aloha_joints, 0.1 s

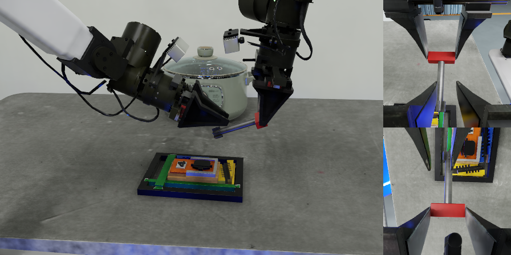R joints 35 97 91 -78 -5 -54, 266 -106 156, 1 15 -99, 100 -2 0, 46. L joints -35 91 50 5 47 30, 257 -36 150, 1 -92 -39, -100 -1 -1, 24. Camera -338 -46 368, 93 9 -37, 10 -99 0
[-0.619, 1.593, 0.879, 0.088, 0.821, 0.529, 0.28, 0.609, 1.687, 1.586, -1.359, -0.091, -0.949, 0.52]

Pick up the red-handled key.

[-0.619, 1.593, 0.879, 0.088, 0.821, 0.529, 0.27, 0.617, 1.663, 1.584, -1.389, -0.093, -0.960, 0.40]
